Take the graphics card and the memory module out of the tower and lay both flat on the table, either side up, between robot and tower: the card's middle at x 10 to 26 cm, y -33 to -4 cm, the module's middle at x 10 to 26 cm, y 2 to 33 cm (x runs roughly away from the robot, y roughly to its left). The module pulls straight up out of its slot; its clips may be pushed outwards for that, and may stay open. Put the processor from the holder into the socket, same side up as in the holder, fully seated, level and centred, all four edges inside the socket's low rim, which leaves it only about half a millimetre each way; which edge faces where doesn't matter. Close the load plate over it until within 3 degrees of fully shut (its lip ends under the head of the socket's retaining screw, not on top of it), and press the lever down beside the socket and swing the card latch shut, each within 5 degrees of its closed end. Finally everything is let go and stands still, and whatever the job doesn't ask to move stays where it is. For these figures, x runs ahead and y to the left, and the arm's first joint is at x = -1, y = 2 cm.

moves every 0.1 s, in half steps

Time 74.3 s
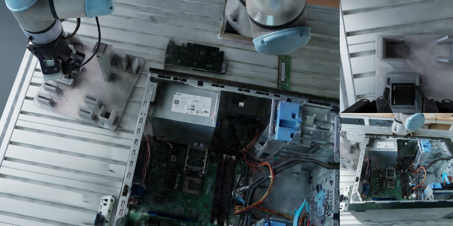C568 R436719366500600500595500468046

R500500500500500500484
hold
R500500500500500500493
R500500500500500500493
R500500500500500500493
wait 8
R500488500
R500476500
R500464500
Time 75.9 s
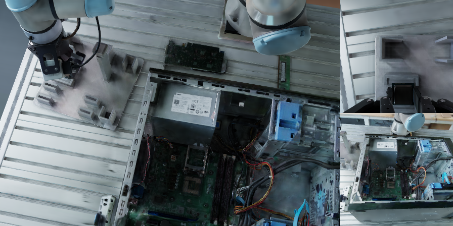C568 R436718366501600500595499468037

R498462500
R496468501
R498478500
R496486501
R496490501
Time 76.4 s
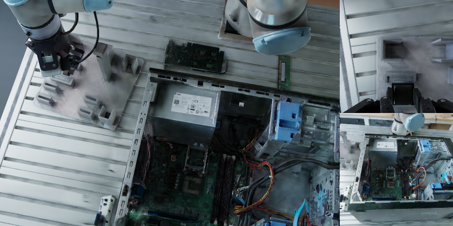C568 R436715366501600500595499468037

R496492501
R496494501
R498494500
R498496500
hold
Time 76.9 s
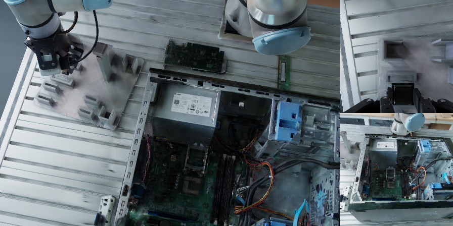C568 R436714366500600500595499468037

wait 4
R502484491
R512434473
R529366448
R555298426
R581254416
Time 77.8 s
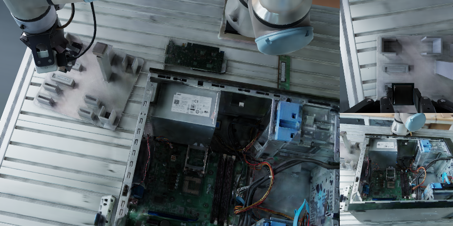C568 R439700361500600500595499468037

R573298432
R585308439
R576348456
R557394470
R539432481
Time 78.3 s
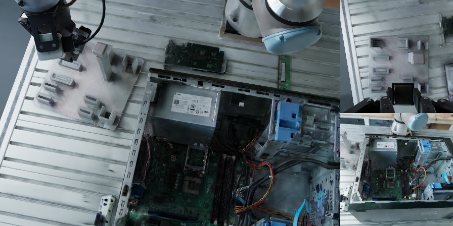C568 R449673352500600500595500468037

R522464489
R511482493
R505492497
R503496497
hold
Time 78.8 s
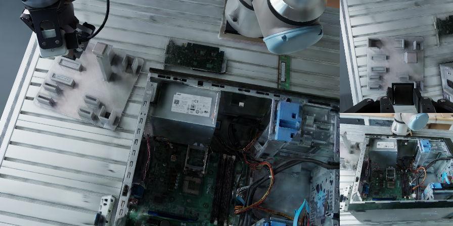C568 R451670351500600500595499468037

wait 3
R506502488
R523502456500498500490
R553502410500496500490
R590502358500492500490
R633502311500488500490
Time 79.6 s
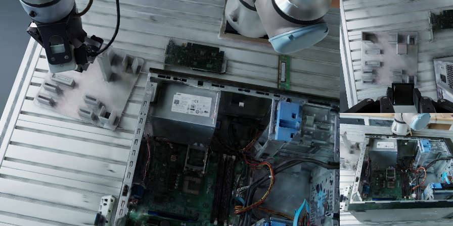C568 R457670342500600500595500469037

R675504281500486500490
R646504325500488500490
R675504324500488500490
R697504329500486500490
R660504368500490500490
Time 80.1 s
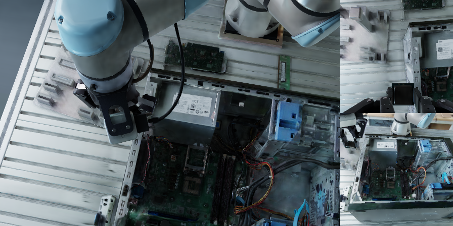C568 R479670316500600500597500475037

R682504372502488500490
R683504386502490500490
R680504399502490500490
R650504422500492500490
R605504449500494500490
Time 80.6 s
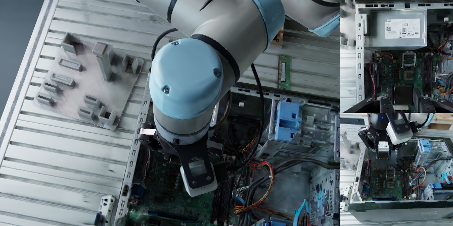C568 R506670297500600500598500481037

R563504471
R533502484
R515502492
R507502496
hold
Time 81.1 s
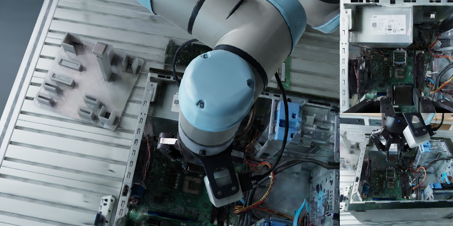C568 R514670294500600500598500482037

hold
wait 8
R498514499
R494548493
R491598486
R491652486
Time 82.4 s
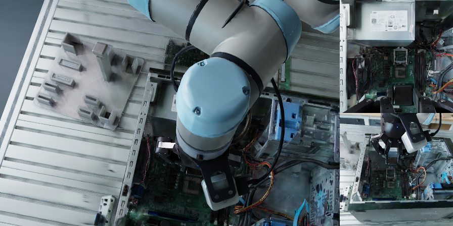C568 R513675293500600500598500482037

R493694489
R500718498
R508720508
R514698515
R515654519
